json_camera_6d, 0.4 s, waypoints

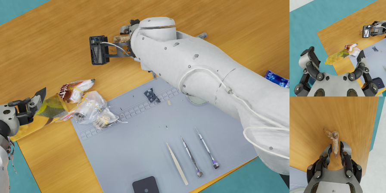R -39 -155 961, -28 -20 94, -8 -97 -23, 25. L -268 -13 725, -4 -63 78, 100 -2 3, 121. Camera 916, 0 -24 -97
{"right": {"position": [-0.039, -0.155, 0.961], "rotation": [-0.957, 0.143, -0.252, -0.085, -0.969, -0.230], "gripper": 0.025}, "left": {"position": [-0.268, -0.013, 0.725], "rotation": [0.008, -0.778, -0.629, 0.999, -0.016, 0.033], "gripper": 0.121}}

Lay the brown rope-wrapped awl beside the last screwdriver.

{"right": {"position": [-0.042, -0.158, 0.965], "rotation": [-0.957, 0.142, -0.254, -0.082, -0.969, -0.233], "gripper": 0.000}, "left": {"position": [-0.268, -0.013, 0.725], "rotation": [0.008, -0.778, -0.629, 0.999, -0.016, 0.033], "gripper": 0.121}}
